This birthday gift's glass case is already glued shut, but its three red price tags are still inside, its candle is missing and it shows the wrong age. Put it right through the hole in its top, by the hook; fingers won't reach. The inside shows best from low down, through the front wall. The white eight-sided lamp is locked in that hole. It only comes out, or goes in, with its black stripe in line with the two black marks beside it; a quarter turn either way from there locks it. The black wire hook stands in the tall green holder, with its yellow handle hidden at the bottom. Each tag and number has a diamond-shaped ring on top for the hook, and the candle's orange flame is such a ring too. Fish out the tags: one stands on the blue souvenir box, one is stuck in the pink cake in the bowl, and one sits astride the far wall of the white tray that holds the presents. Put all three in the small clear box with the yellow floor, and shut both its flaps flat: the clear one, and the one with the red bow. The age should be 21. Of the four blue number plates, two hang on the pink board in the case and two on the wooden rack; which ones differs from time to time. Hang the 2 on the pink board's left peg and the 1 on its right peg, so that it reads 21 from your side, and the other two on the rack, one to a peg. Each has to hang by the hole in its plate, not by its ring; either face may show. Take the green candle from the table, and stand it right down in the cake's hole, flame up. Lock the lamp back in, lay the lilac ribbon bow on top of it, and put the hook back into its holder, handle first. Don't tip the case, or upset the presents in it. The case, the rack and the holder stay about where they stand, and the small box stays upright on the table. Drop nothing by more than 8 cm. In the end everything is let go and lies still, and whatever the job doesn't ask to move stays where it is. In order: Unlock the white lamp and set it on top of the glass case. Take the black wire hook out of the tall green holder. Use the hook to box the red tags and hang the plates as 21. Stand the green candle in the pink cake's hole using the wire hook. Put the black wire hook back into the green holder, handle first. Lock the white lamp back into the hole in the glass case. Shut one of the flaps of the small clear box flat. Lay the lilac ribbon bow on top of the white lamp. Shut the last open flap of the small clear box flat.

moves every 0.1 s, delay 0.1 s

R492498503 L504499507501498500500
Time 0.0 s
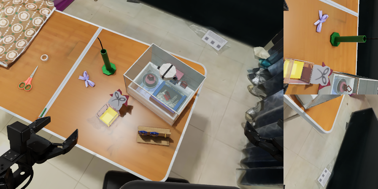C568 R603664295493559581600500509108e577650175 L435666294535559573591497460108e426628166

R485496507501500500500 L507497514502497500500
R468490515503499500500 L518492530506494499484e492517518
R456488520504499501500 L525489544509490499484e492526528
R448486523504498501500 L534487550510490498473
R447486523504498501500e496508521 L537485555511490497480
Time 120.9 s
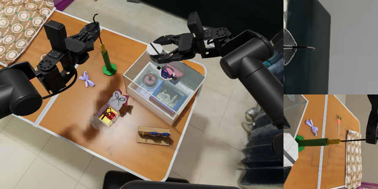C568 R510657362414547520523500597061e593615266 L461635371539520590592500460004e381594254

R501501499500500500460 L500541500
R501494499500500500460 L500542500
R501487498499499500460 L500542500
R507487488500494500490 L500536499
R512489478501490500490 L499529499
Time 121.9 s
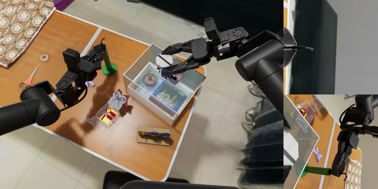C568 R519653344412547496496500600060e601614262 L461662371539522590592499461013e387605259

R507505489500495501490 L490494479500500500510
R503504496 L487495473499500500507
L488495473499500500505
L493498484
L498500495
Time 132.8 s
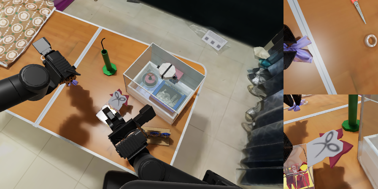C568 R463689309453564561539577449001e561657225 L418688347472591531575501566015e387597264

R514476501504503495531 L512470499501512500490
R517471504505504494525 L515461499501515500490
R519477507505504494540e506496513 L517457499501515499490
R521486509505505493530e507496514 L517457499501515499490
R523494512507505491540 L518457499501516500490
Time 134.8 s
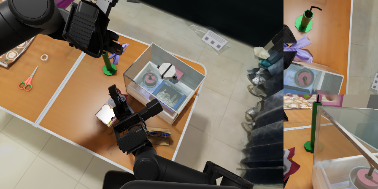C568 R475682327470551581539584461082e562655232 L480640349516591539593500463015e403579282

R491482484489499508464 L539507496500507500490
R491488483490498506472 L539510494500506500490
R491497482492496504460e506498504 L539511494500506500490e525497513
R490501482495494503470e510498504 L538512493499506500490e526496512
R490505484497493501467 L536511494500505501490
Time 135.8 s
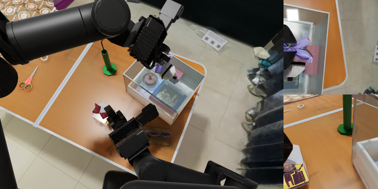C568 R465685309455564562537577448000e564655231 L517648343523590536583500445015e427579295

R494513498 L516513494
R496510499e499499503 L514512494
R498504500e500498505 L508508497
R500503499 L503504499
R500503499 L500502501
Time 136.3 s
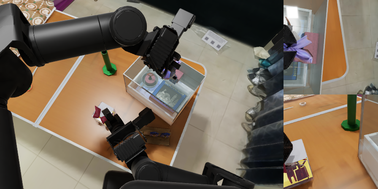C568 R463689309455563563537577448000e563655231 L524652341524591535583500444015e433581297

R500503499 L500502501
R500503499 L500502501
R500503499 L500502500
R500503499 L500502500
R500503499 L500502500
R500503499 L500502500
R500503499 L500502500
R500503499 L500502500
R500503499
R500503499
R500503499
R500503499
R502495497 L498503500
R503488495 L497506500
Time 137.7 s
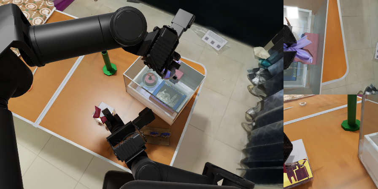C568 R463689308455564562537577448000e564655231 L524652341523591535583500445015e433582297

R507480492 L496507499
R510473491 L497507499
R515474487 L498506499
R519477484 L498505499
R521480482 L499503499499500500527
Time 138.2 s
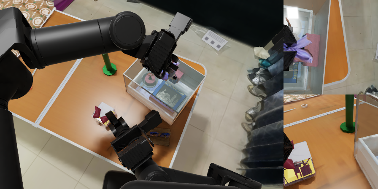C568 R469680302456565562538576447000e569655230 L523656341523591535583500445015e432583296

R522481481 L499501499499500500527
R518483484 L499501499500500500523
R514486487 L500500499500500500510
R507491493 L499491498
R501495498 L498481498
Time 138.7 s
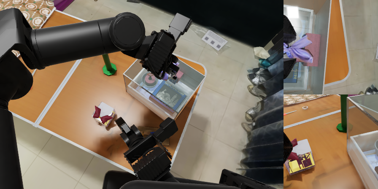C568 R479674295455565562538576448000e578654227 L523656341523591535583500445040e431583296

R499497500 L493471499
R499497501 L488466497
R499497501 L473471495
R499497501 L461477492
R499497501 L464485493
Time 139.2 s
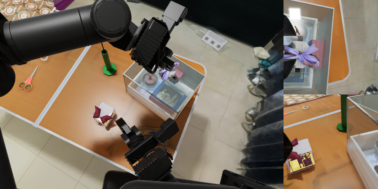C568 R479673294455565562538576447000e579654226 L515644338523591534583500445040e425578294

R499497501 L475488494
R499497501 L488493496
R500497501 L496496499
R500498501 L500498499
L500498500
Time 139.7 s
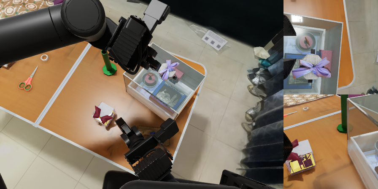C568 R479673294455564562537577448000e578654226 L506641336523591535584500445041e416576290

L500498500
L500498500
L500498500
L500498500
L500498500
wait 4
R500500500500500500540
R500500500500500500540
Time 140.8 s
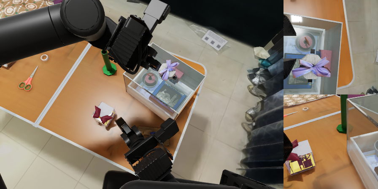C568 R479673294455564562537577448004e578654226 L506640336523591535583500445041e416576290

R500500500500500500540
R500500500500500500527
R500500500500500500516
R500500500500500500508
hold
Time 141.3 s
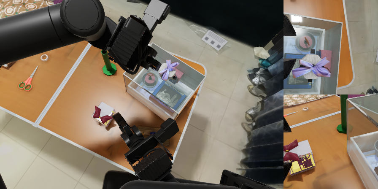C568 R479673294455564562537577448052e578654226 L506640336523591535583500445041e416576290

hold
hold
hold
hold
hold
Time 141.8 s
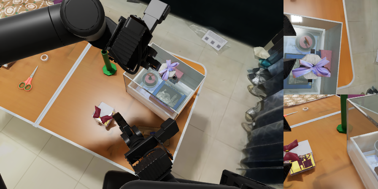C568 R479673294455564562537577448054e578654226 L506640336523591535583500445041e416576290

hold
hold
hold
hold
hold
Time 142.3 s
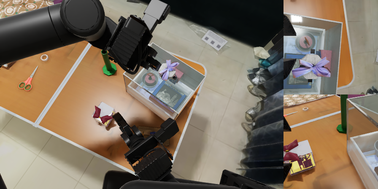C568 R479673294455564562537577448054e578654226 L506640336523591535583500445041e416576290

hold
hold
hold
hold
hold
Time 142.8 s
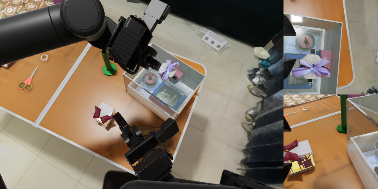C568 R479673294455564562537577448054e578654226 L506640336523591535583500445041e416576290

done
